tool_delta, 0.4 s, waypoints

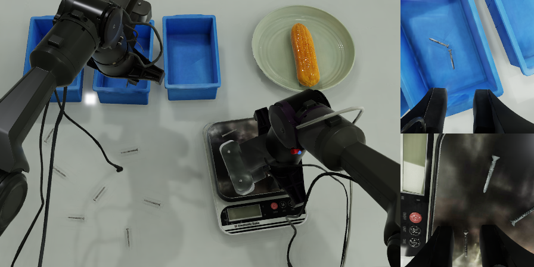R 150 808 305, 0 100 1, -33 -1 94, 20. L -94 766 461, 9 97 22, 92 0 -40, 20. Camera 856, 4 91 42, 100 -4 0

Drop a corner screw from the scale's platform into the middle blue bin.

R499488501505500498500 L426550507493482581500
